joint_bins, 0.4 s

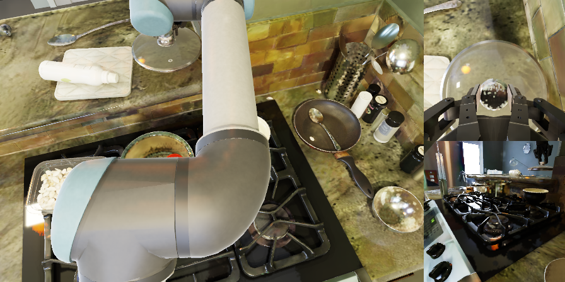R joints -195 -44 42 -106 -88 -5, 876 -83 280, 32 -4 -95, -16 -99 -1, 37. Camera 159 -3 827, 53 -15 -83, -28 -96 0

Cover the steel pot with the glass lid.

130 65 231 88 127 130 52
